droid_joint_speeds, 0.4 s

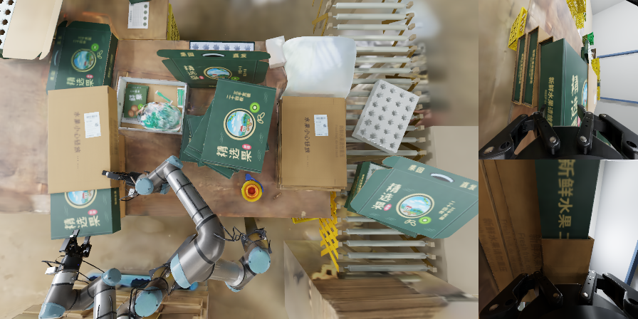R joints 112 -49 70 -20 56 -91, 695 281 264, 56 83 -1, 0 1 100, 77. L joints 106 -104 140 -180 -112 106, 444 474 285, 82 -14 -56, 55 -10 83, 71. Camera 448 -354 1225, 8 -3 -100, -34 -94 0

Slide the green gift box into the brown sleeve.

[0.00, 0.00, 0.00, 0.00, 0.00, 0.00, 0.58, -0.09, 0.30, -0.09, -0.43, 0.00, -0.10, 0.22]
